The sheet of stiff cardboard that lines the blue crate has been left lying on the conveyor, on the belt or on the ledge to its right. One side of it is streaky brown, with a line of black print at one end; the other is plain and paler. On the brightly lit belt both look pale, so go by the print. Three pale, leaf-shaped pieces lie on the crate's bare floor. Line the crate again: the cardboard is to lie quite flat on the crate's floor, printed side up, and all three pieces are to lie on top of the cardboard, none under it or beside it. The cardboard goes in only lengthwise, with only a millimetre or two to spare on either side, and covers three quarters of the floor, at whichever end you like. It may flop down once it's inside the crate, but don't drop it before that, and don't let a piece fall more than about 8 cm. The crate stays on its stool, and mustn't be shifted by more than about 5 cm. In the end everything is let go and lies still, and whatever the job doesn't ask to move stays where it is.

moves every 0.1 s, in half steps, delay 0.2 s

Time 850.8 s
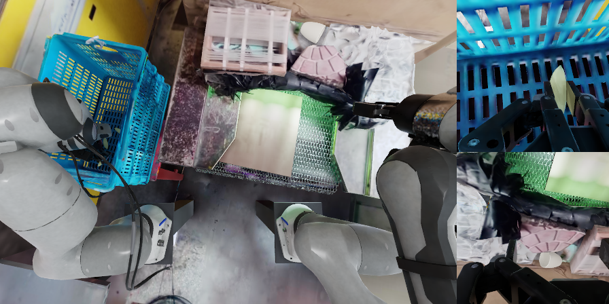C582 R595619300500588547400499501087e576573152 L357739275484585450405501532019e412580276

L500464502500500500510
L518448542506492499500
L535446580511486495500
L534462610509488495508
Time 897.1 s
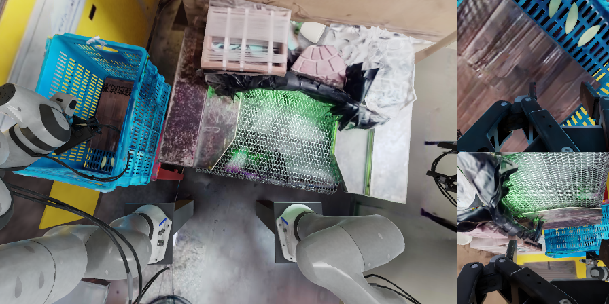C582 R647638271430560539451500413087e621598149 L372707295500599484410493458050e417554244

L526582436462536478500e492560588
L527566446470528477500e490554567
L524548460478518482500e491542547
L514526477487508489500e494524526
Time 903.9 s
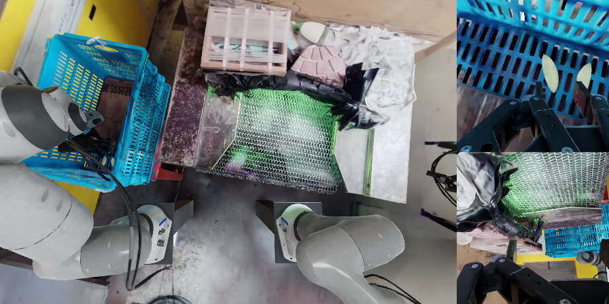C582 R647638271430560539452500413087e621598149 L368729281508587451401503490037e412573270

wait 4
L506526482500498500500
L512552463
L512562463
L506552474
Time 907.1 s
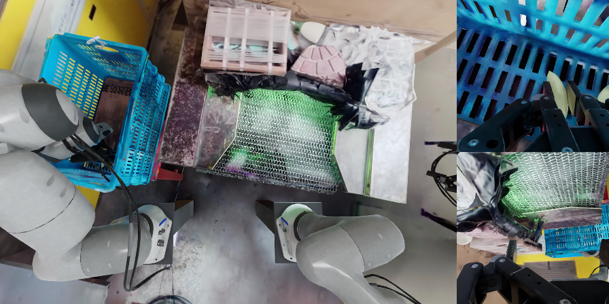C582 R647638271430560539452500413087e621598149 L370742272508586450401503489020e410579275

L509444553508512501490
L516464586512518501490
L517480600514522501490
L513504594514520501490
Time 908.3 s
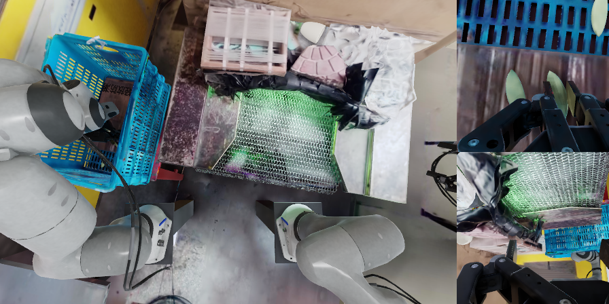C582 R647638270430560539452500413087e621598149 L374737298498592462400502510020e415577275

hold
hold
L502502500500498500517
L500500500500500500517
L500484502500500500517
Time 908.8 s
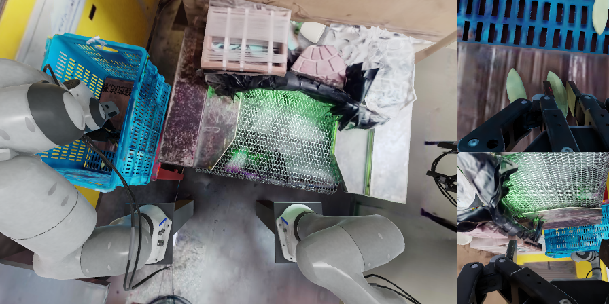C582 R647638270430560539452500413087e621598149 L374737298498592462400502509020e415577275

L500470504500500500509
L480458478494506501500
L460456452490512503500
L438474430488516503500
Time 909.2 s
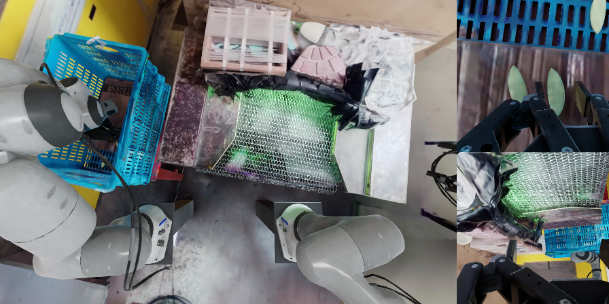C582 R647638270430560539452500413087e621598149 L373733298498592461401502511037e415575273

L433486423486518503500
L448498439488514503500
L465500463492510503500
L489498487498506502500
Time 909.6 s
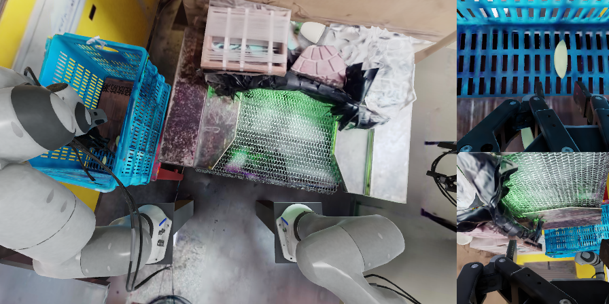C582 R647638270430560539452500413087e621598149 L361729284491588453402502522037e414573271

L495498493
hold
hold
hold
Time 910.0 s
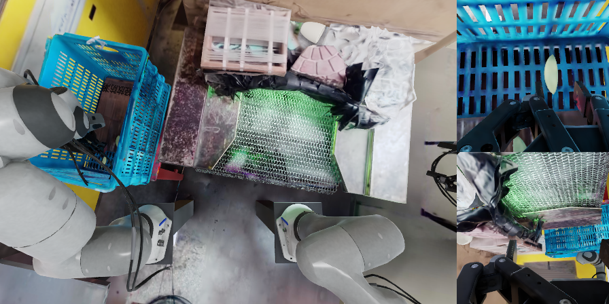C582 R647638270430560539452500413087e621598149 L359729282490587452403502524037e414574272

L498524482
L495550465500498500500
L493562463
L494554477
L497528490
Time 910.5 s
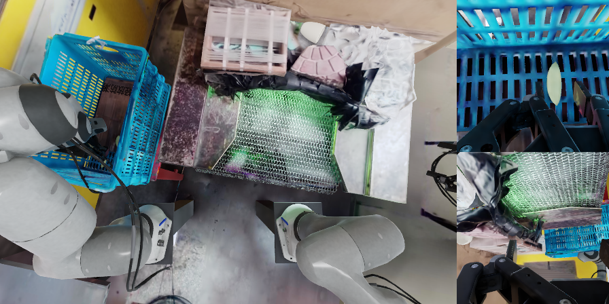C582 R647638270430560539452500413087e621598149 L358737276490587452403502523037e413577274

L499520490
L499514494
L500512498
L502508500
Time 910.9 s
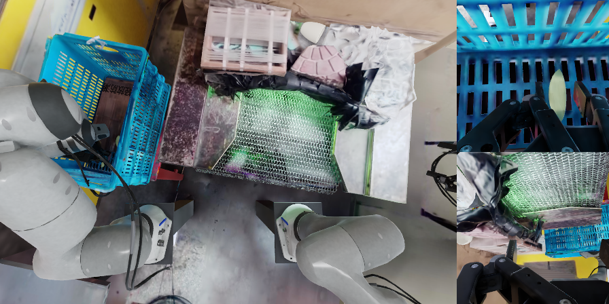C582 R647638270430560539452500413087e621598149 L357741274490587452403502524037e410581277

L502508502
L502506502500500500463
L500504502500500500463
L500502500500498500466
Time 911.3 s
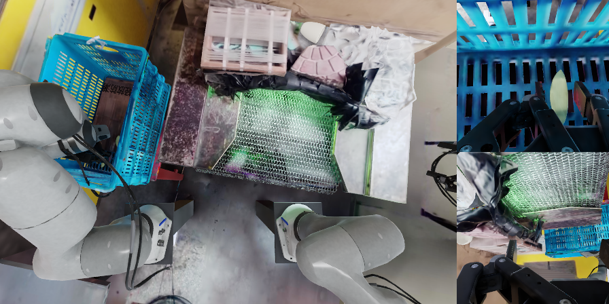C582 R647638270430560539452500413087e621598149 L358742274490587452403502524033e410582277

L500504500500498500477
L500504500500500500481
L500504500500500500481
L500504500500500500481
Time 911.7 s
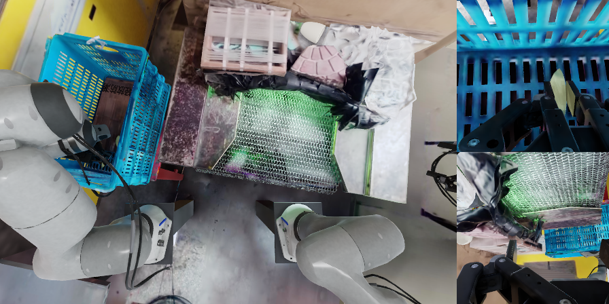C582 R647638270430560539452500413087e621598149 L358742274490587452403502523019e411580276

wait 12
L500484500
L500466500
L506446525504502500490
L511442551506504499490
L520460584510508497490
L520478602510508497490
L521502592510506497490
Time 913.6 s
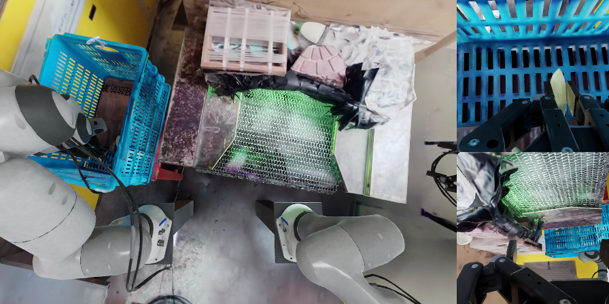C582 R647638270430560539452500413087e621598149 L359732285489590457404501527019e413575273

L517514572506504497490
L507528533
L501534512
L498526500
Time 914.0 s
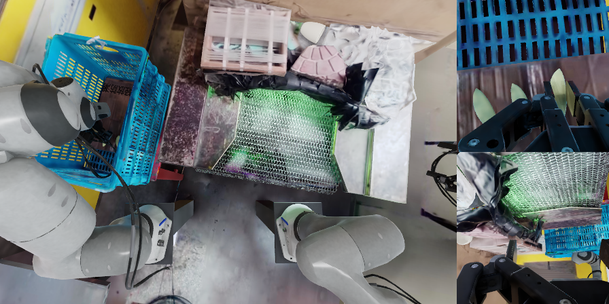C582 R647638270430560539452500413087e621598149 L363734300489592462405501530019e414577274

L502516502
L502502502
hold
hold
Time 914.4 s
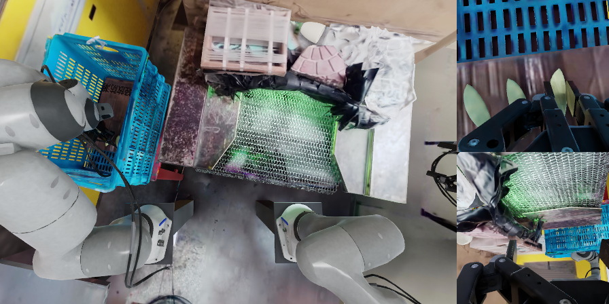C582 R647638270430560539452500413087e621598149 L363738300489592463405501530019e413580277

hold
L502498500500500500518
L502498500500500500518
L502480502500500500518
L502464504500500500510
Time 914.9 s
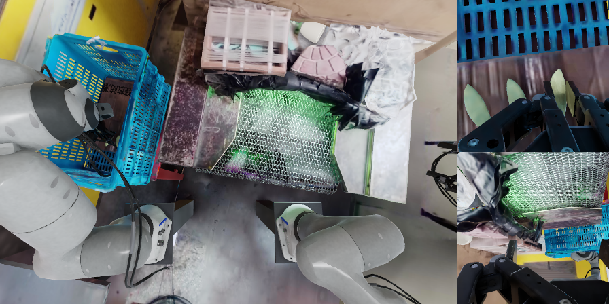C582 R647638270430560539452500413087e621598149 L363738300489592463405501530032e413578275

L505424509502498500540
L507398511502498500540
L515374513504496500540
L517372516504496500537
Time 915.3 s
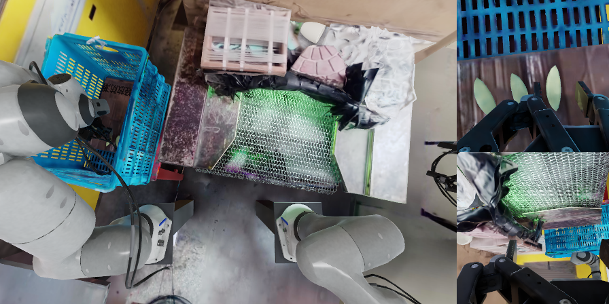C582 R647638270430560539452500413087e621598149 L364725302490593464404501529050e415571269

L519374516504496500528
L517376516502494500519
L516374518502494500509
L514374517504494498500
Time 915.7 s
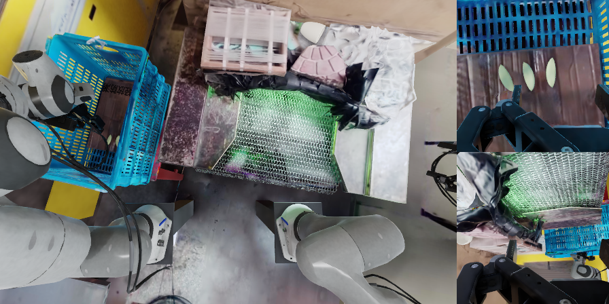C582 R647638270430560539452500413087e621598149 L368698307492594468403501526087e418557251

L514374517504494500500
L515374515504494500500
L516374520502494500500
L518374520502494500500
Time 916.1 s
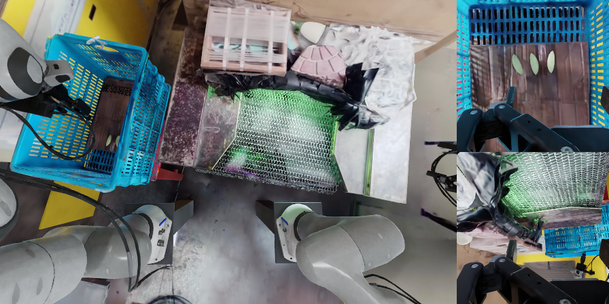C582 R647638270430560539452500413087e621598149 L371672311495596471402501521087e418550235

L514378519502494500500
L516382518504496500500
L511414511
L507444507500496500500
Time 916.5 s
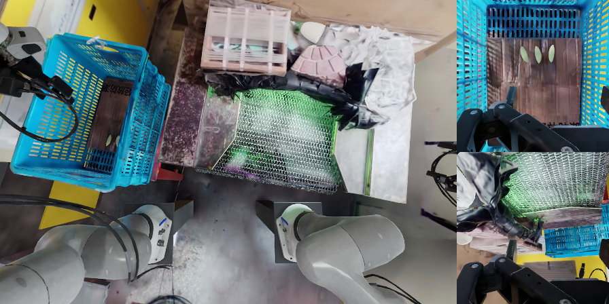C582 R647638270430560539452500413087e621598149 L375646316496597474402501518087e418547226

L502482504
L500496504
hold
hold
